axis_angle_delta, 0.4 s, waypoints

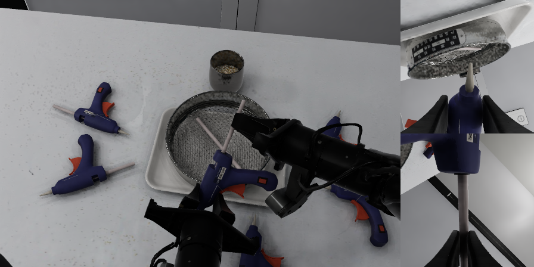R 380 -42 210, 43 88 -18, -58 42 69, 6. L 297 -5 118, 89 7 -44, 7 96 29, 30. Camera 4 -47 718, 56 10 -82, 17 -98 0

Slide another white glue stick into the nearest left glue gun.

right position: -2.3 0.8 -2.2; rotation: -0.01 -0.86 -0.51 1.9; gripper: 0.0
left position: 0.1 0.0 0.2; rotation: 0.30 -0.94 0.19 0.4; gripper: 0.0
